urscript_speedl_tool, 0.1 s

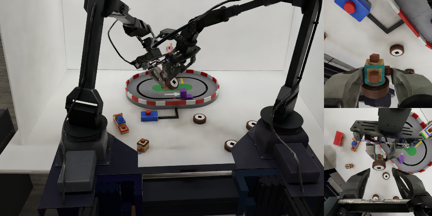R 56 502 1012, -30 93 21, 59 1 81, 66. L 21 559 1039, 42 78 -46, 66 9 75, 42. Camera 713, 0 55 84, 100 0 0

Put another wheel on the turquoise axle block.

speedl(in_tool([-0.129, 0.201, 0.054, -0.06, -0.50, 0.56]), a=5) # right
rq_move(0) # right
speedl(in_tool([-0.014, 0.007, 0.005, 0.05, -0.01, 0.04]), a=5) # left
rq_move(255) # left
